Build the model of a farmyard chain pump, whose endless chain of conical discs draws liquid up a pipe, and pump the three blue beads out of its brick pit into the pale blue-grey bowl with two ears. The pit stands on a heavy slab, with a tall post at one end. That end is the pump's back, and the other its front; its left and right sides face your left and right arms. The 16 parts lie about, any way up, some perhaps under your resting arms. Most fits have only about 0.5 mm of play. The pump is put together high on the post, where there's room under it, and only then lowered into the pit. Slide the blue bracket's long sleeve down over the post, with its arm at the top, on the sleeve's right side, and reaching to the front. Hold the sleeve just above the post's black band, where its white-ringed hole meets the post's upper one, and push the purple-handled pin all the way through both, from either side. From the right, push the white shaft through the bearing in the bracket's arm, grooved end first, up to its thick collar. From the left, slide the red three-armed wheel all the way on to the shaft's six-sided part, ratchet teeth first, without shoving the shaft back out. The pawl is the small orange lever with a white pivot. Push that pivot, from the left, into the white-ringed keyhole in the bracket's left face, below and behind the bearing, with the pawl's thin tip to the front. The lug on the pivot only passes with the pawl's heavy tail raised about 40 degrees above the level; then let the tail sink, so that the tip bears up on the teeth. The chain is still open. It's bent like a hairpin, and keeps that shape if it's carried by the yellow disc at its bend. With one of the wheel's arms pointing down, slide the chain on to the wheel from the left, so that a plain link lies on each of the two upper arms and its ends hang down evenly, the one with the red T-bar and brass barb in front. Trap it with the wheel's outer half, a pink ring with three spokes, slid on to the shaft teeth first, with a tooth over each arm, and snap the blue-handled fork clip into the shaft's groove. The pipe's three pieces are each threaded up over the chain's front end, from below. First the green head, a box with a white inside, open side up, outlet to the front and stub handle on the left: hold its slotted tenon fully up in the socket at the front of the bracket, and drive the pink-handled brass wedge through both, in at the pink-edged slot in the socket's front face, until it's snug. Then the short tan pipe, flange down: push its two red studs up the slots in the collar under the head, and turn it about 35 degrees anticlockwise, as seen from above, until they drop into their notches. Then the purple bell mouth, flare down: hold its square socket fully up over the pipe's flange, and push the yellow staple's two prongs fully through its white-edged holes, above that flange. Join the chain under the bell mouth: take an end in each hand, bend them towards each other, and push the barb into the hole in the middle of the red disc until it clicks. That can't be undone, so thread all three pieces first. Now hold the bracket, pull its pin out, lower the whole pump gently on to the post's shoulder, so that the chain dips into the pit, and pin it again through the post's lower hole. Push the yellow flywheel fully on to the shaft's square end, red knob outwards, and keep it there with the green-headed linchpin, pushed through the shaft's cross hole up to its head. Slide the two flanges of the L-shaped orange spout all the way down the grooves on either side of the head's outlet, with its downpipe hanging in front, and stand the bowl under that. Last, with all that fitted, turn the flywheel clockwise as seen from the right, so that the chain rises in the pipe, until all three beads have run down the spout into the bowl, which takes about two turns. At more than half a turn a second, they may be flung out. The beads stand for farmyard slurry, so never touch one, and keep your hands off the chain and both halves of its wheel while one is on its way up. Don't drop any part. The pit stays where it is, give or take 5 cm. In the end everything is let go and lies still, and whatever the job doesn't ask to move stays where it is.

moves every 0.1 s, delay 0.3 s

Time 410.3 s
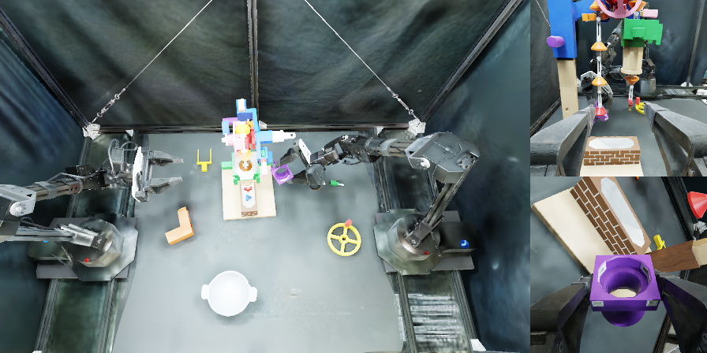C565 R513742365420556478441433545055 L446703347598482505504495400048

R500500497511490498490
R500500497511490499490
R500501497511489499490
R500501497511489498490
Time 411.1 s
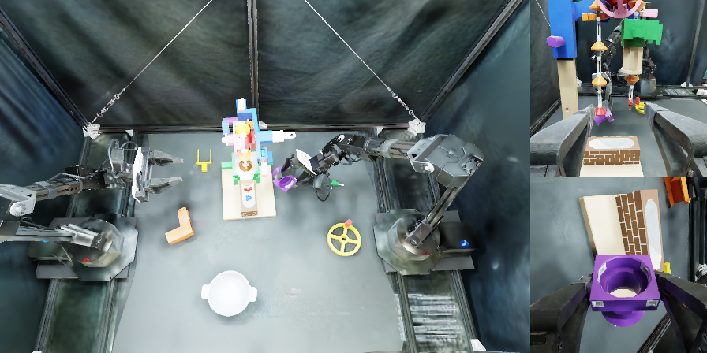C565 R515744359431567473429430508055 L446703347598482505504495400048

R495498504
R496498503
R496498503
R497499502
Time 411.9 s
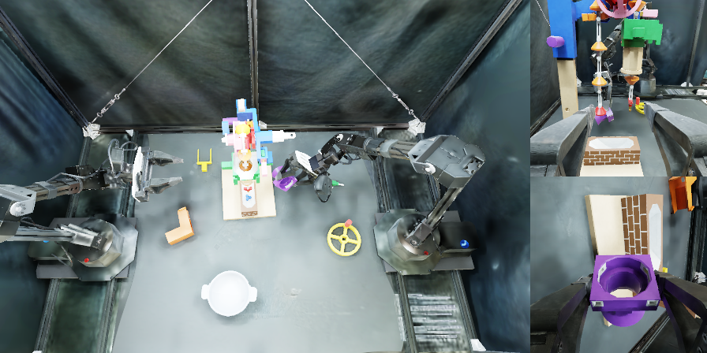C565 R515743359432569473429430501055 L446703347598482505504495400048

R503503497505494499490
R505504495510488497490
R507506494513484496490
R508505494515483496490
R509503495515483497490
R509501496515483497490
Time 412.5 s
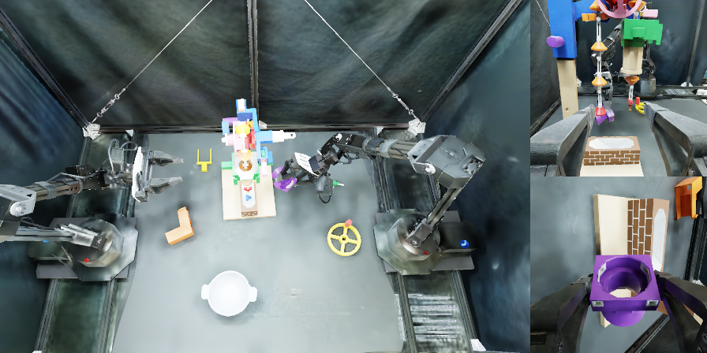C565 R516744359435571473428431493055 L446703347598482505504495400048

R509501499515483496490
R509501500516483496490
R509500500516482497490
R510500502516483497490
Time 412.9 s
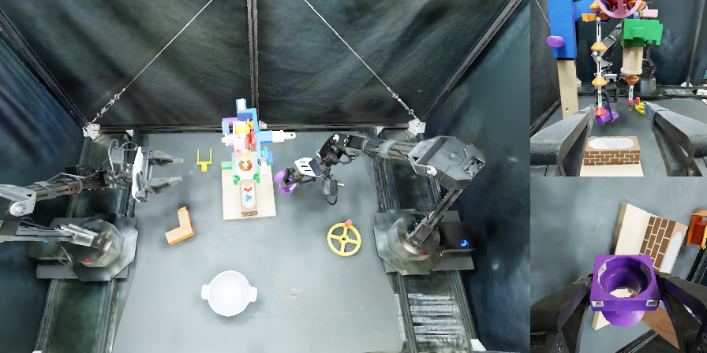C565 R519747357444579473430438463055 L446703347598482505504495400048

R509499503516483497490
R510499505516483497490
R509499506516482496490
R509499506516482496490
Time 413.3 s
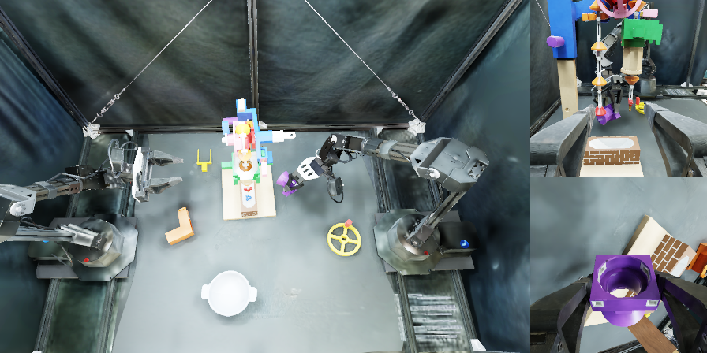C565 R522748356453585477439450439055 L446703347598482505504495400048

R509497508516482496490
R509497508515482496490
R509496510516483496490
R508495510516483496490
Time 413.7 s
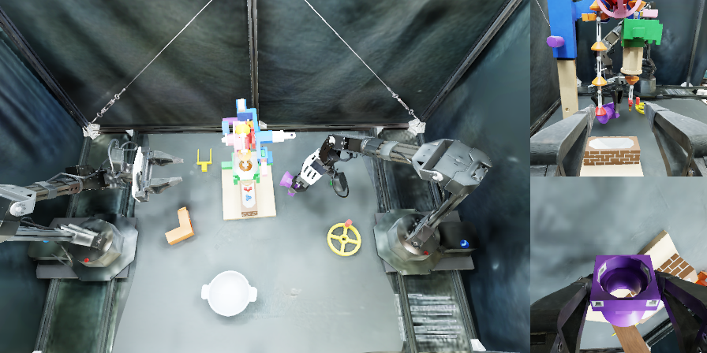C565 R525748358460590482450463422055 L446703347598482505504495400048

R508495511516482496490
R508494512516482496490
R507494514516482496490
R507493514516482496490
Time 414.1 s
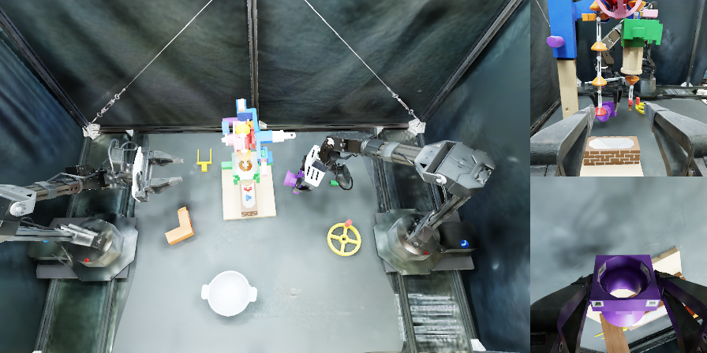C565 R528748360468594492470481407055 L446703347598482505504495400048

R505503513514485496490
R504511511511489497490
R503514508508492498490
R504518503504495497490
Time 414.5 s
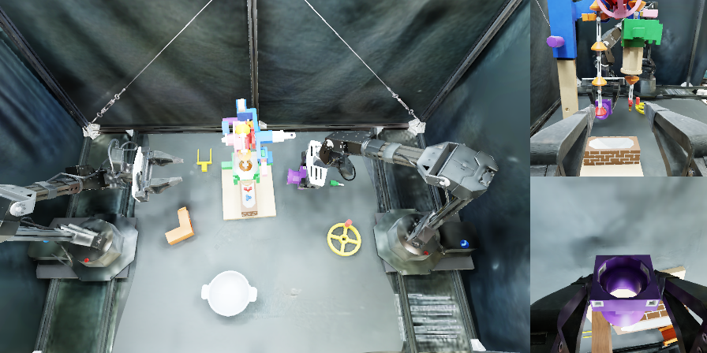C565 R530747363472596500488497401055 L446703347598482505504495400048

R506519500501497497490
R506518498500498498490
R506516498
R506514499
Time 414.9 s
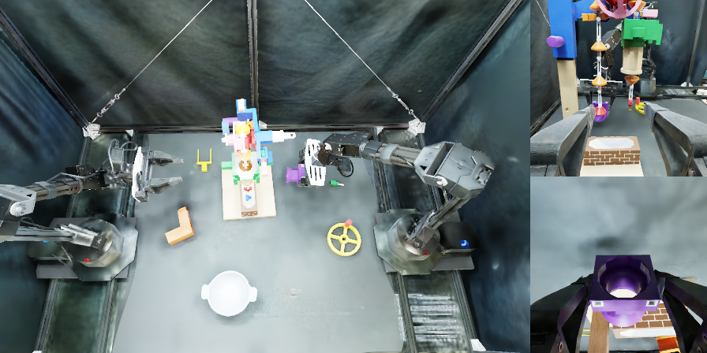C565 R529750367472596508497507400055 L446703347598482505504495400048

R506515499
R506515499
R507513499
R507510499
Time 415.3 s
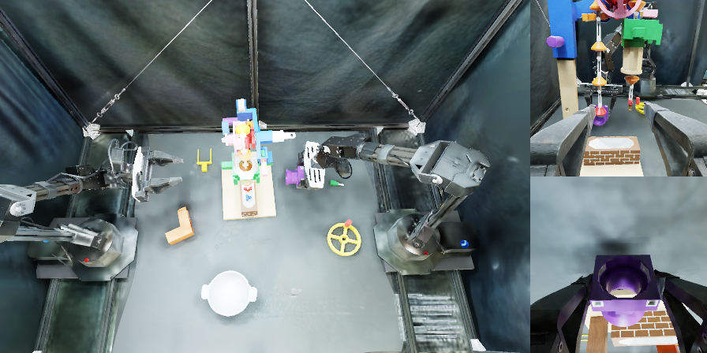C565 R529754367472596508498508400055 L446703347598482505504495400048

R507507499
R506506499
R507506499
R507506499
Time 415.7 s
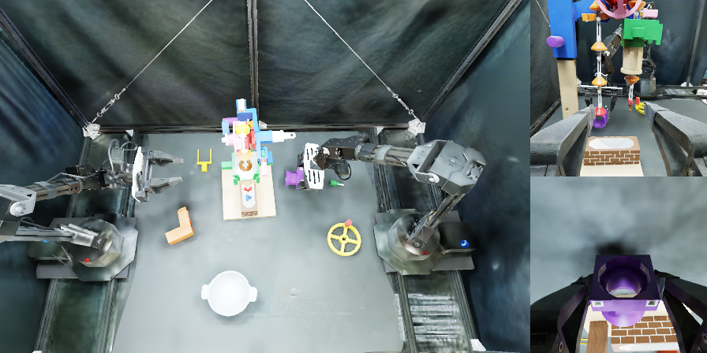C565 R529756367472596508498508400055 L446703347598482505504495400048

R505504500
R503503501
R502502501
hold
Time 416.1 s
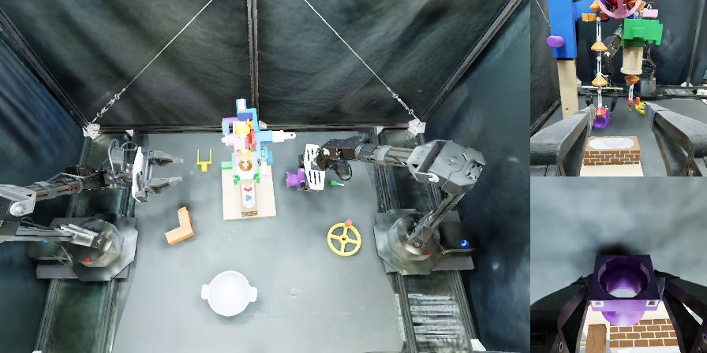C565 R530757366473596507499507400055 L446703347598482505504495400048

hold
hold
hold
R501501500
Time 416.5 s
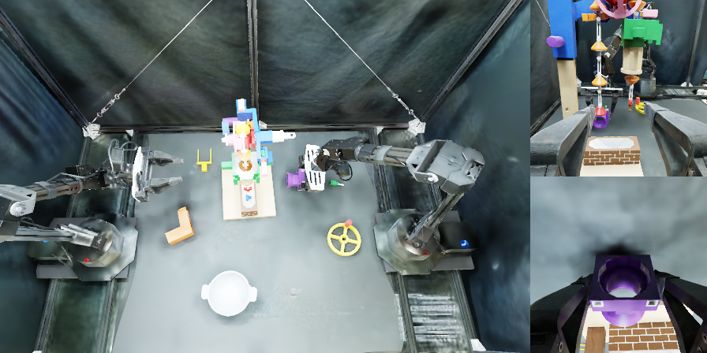C565 R531757366474596507500507400055 L446703347598482505504495400048

R500503500
R500504500
R500504500
R500504499
R500505500
R499503500
R500500500
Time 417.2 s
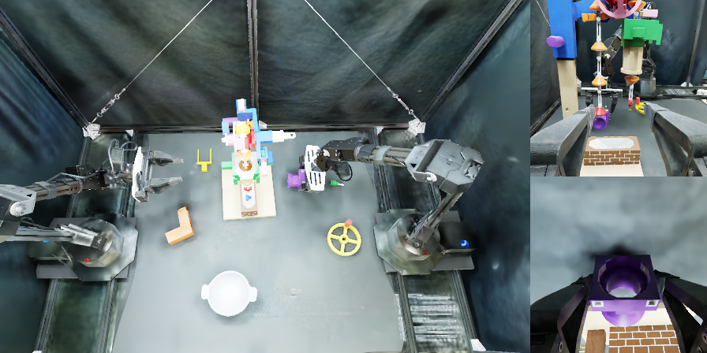C565 R531758366474596507500508400055 L446703347598482505504495400048

hold
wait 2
R500500501500500500514
R500500501500500500506
hold
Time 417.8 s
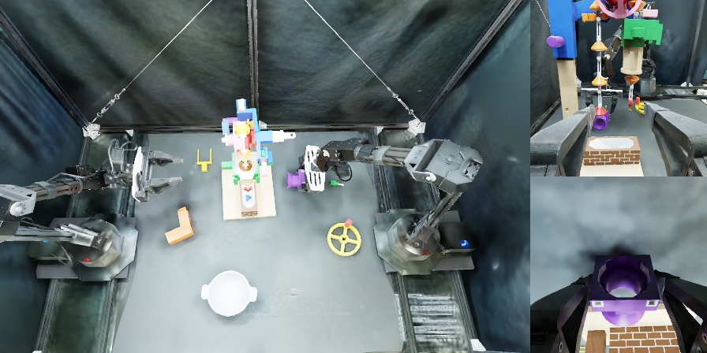C565 R531759366474596508500508400055 L446703347598482505504495400048

hold
hold
hold
R501492500
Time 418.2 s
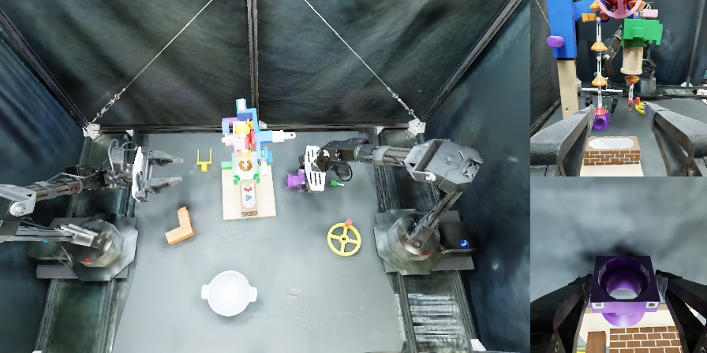C565 R531759366474596507499507400060 L446703347598482505504495400048

R503484499
R506471500
R508460501
R505469501
R500481502
R498491503
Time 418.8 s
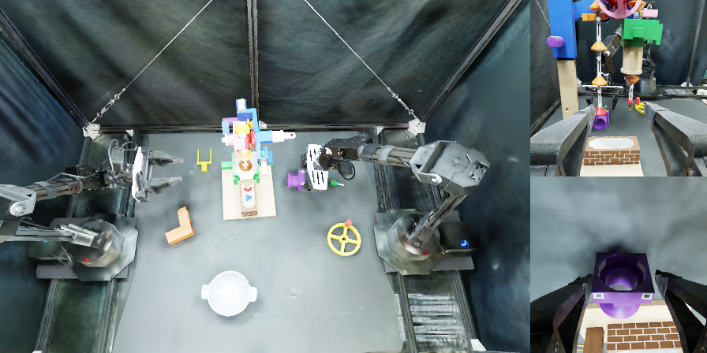C565 R533756366475597506501507400060 L446703347598482505504495400048

R497493502
R497493503
R496494502
R497495502
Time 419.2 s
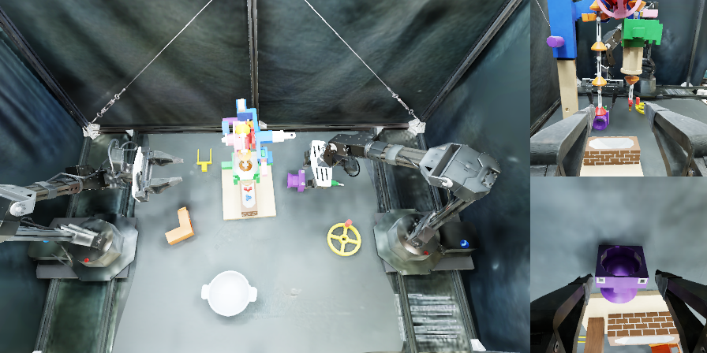C565 R535750365475597506500507400060 L446703347598482505504495400048

R498497501
R499498501
hold
hold
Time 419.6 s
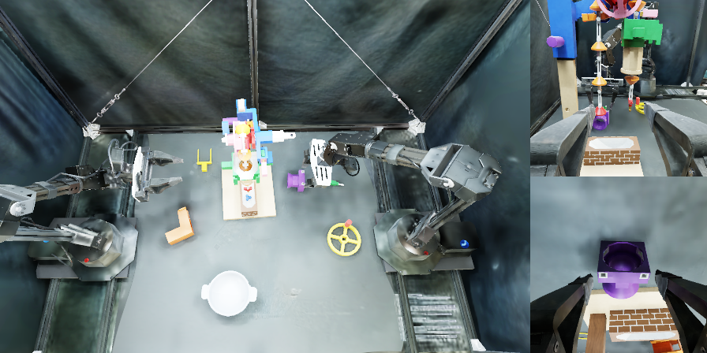C565 R534749366474596507500507400060 L446703347598482505504495400048

hold
R488495500499505506500
R477491500497510513500
R470486502496513517500
R469485504496514517500
R471484505495515517500
